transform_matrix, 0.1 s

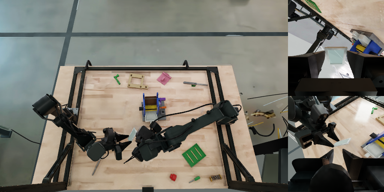R -143 46 172, 24 61 -76, 83 -53 -16, 23. L -133 103 112, 30 -93 -24, 75 38 -54, 42. Camera -302 28 1027, 42 -1 -91, 0 -100 1
right matrix: 0.498 0.834 0.239 -0.143 0.594 -0.528 0.607 0.046 0.633 -0.160 -0.758 0.172; gripper: 0.023
left matrix: -0.594 0.748 0.296 -0.133 0.017 0.380 -0.925 0.103 -0.804 -0.544 -0.238 0.112; gripper: 0.042

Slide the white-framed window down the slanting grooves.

right matrix: 0.526 0.816 0.238 -0.142 0.579 -0.549 0.603 0.046 0.623 -0.180 -0.761 0.170
left matrix: -0.605 0.727 0.324 -0.129 -0.021 0.393 -0.919 0.097 -0.796 -0.563 -0.223 0.114; gripper: 0.000
